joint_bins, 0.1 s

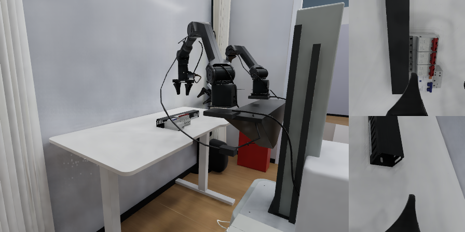R joints -26 135 -59 -87 -53 -24, 409 -316 116, 54 61 -57, 80 -17 58, 69. L joints -35 126 -95 1 61 54, 349 34 198, 0 -3 -100, -100 4 0, 60. Camera -316 1052 314, 57 -79 -21, -81 -58 0

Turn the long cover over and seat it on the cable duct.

done
